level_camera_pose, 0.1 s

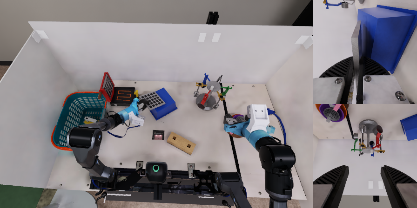R 327 595 283, 5 63 77, -100 2 5, 63. L -62 816 485, 69 32 65, -23 95 -23, 8. Camera 1077, -1 86 50, 100 1 0
R582649321505563577400502505063 L485704371569532565477595477008

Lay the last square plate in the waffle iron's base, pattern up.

R582649321505563577400502505064 L486699371572527564480596482000
